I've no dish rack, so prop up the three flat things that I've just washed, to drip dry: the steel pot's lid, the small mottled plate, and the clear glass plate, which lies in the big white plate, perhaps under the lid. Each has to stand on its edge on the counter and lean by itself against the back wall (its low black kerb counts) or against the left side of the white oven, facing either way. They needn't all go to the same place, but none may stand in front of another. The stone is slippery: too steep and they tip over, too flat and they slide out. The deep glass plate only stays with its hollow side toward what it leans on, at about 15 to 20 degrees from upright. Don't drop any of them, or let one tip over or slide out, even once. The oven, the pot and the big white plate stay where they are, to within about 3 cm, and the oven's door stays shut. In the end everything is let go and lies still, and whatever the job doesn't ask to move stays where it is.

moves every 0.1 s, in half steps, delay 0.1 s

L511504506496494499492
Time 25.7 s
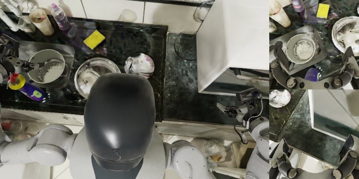C572 R602690301476556579595497531121e595692185 L387688346537559572588504453121e360701241

L523506512489490498492
L547512519481482496486
L563518526472474496490
L575522527469472496486
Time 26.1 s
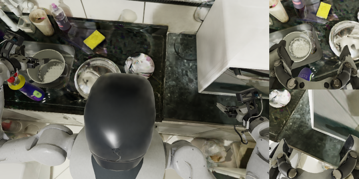C572 R602690301476556579595497531121e595692185 L393689349530565570593495465108e359695245

L579520526467470497490
L579520518464470495486
L574520511464468495491
L562518505469470496486
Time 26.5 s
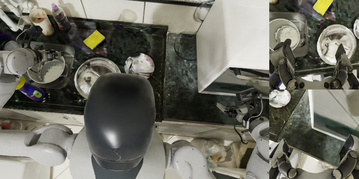C572 R602690301476556579595497531121e595692185 L410693353517582555598482496089e357673259

L555516501471472498490
L546514496475474499486
L540512494479476498491
L539512492481476498486
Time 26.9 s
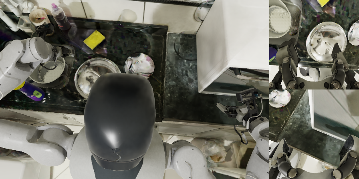C572 R602690301476556579595497531121e595692185 L422697352511591541596480519072e363653268

L531506491482474500490
L528508486480466502488e599346487
L530510486480462502492e612366497
L539514482478460503500e622388505
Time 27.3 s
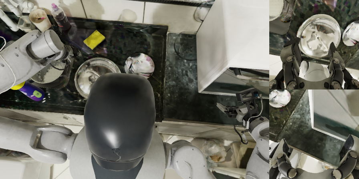C572 R602690301476556579595497531121e595692185 L430699349506596529590482541056e379629269

L543518481478460501500
L549526479476458501500
L554534474474456501500e641442519
L550540475476460503500e643458517
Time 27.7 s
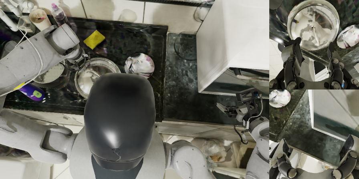C572 R602690301476556579595497531121e595692185 L443704344502599511572491569055e403613272

L543544481480462502500
L528552488486472503500
L517558492491482504500e592502521
L505552493494490501500e575504515
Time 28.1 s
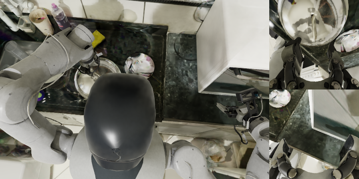C572 R602690301476556579595497531121e595692185 L450712341501600501557498582055e422609276

L495544497
L493524497
L497510496
hold
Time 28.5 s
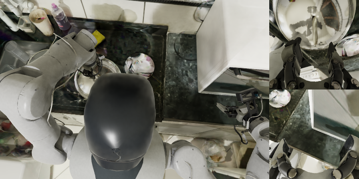C572 R602690301476556579595497531121e595692185 L450719340500600500554500584055e431610278

hold
L498516502
L499528504
L498534500e532510514
L498532498498498502500e537510511
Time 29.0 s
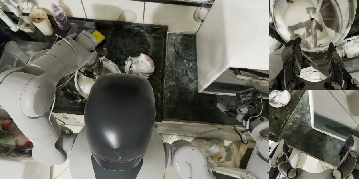C572 R602690301476556579595497531121e595692185 L451723341501600500554499584055e433611280

L495528497
L498528498
L500516498498500500460
L499506496498500500460
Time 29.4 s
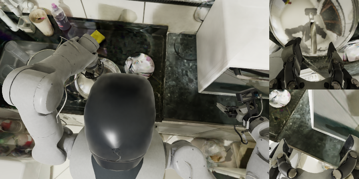C572 R602690301476556579595497531121e595692185 L450728341499600499554501584042e437613282

L500502500500500500460e510500498
L500500500500500500477e510500498
L498500500500500500488
L498500500500500500488
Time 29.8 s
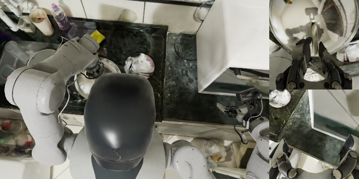C572 R602690301476556579595497531121e595692185 L450728341500600499554501584014e438613282

L498500500500500500488
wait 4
L500484500
L502468500
L503458504
L503456505
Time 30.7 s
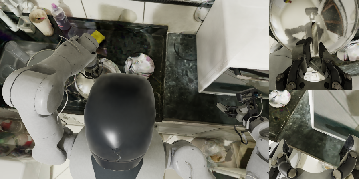C572 R602690301476556579595497531121e595692185 L450724340499600498553502585014e438612280

L503472505e516494480
L503488505e520498490
L497496505
L499496504
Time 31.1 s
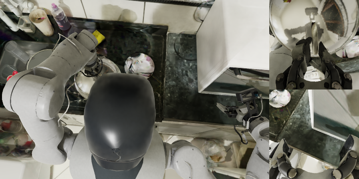C572 R602690301476556579595497531121e595692185 L450720340500600498554502584014e439611277

L501496504
L501496504
hold
hold
hold
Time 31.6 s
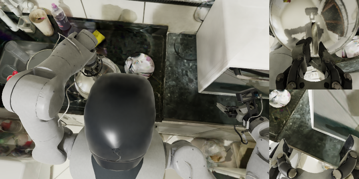C572 R602690301476556579595497531121e595692185 L450720341500600499554501584014e439611277

hold
L506496509504498499490
L510492520507498496490
L520486539517496494490
L527482551523492491490e522500489
L533476560525490491490
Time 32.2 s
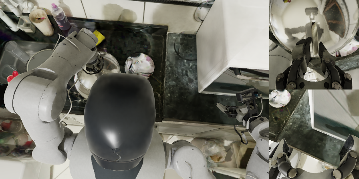C572 R602690301476556579595497531121e595692185 L454717348504599510551489586014e442611276

L533472571529490490490
L541470579534490489490
L544468583538486488490e489498504
L546472582540486487490e476498511
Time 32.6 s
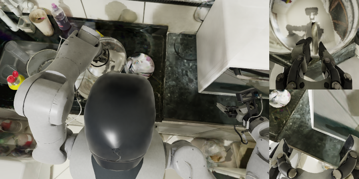C572 R602690301476556579595497531121e595692185 L462711365509593536541464584014e443611276

L553478577539486483490
L552492571539486483490
L555500566539486480490
L551516557537488482490
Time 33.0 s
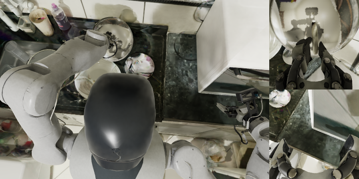C572 R602690301476556579595497531121e595692185 L472706383513575565526434570014e434614284

L546524554539486483490
L540536553540486485490e512556575
L540544553538486486490e520572584
L535552552534486487490
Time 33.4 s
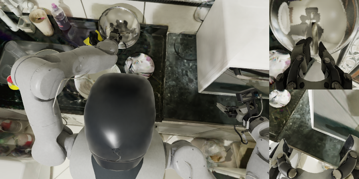C572 R602690301476556579595497531121e595692185 L479708395513551585513414549013e435622295

L534556552532490489490
L524558546521494493490e518588564
L511558543509494496490e494582557
L505544536503496495490
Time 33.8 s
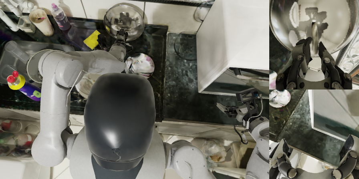C572 R602690301476556579595497531121e595692185 L485717405510531595505405531013e441638308

L503534526
L501518514e487526515
L499508504e484514510
hold
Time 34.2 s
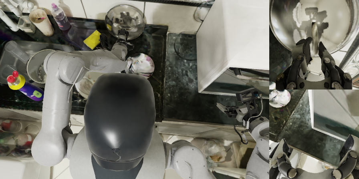C572 R602690301476556579595497531121e595692185 L485723410509530595504405530013e440646313

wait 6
L500504500
L500508500502498500490
L500508500
L502512498e489516508
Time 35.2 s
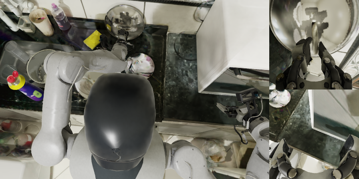C572 R602690301476556579595497531121e595692185 L485724410508530595502405530013e439647314

L500510500e486516509
L500512500
L500514498
L499518496
